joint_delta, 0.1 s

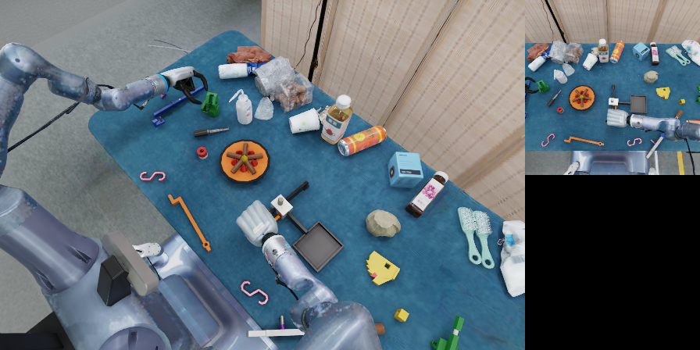R joints 68 -84 -5 -77 -112 43 -9, 337 -33 43, -1 2 -100, 1 100 2, 14, tips -6 98 109, -21 114 141, -24 79 88, -41 80 79, -57 82 66. L joints -37 -75 -16 -65 30 33 -4, 517 432 75, 37 -60 -71, 85 53 0, 56, tips 3 90 131, 19 135 151, 19 78 80, 37 82 73, 54 83 64. Camera 181 -221 850, 32 34 -89, 73 -68 0

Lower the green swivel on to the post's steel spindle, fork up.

R503495496518493510515486t500500500i500500500r500500500 L500500500500500500500498t500500500i500500500
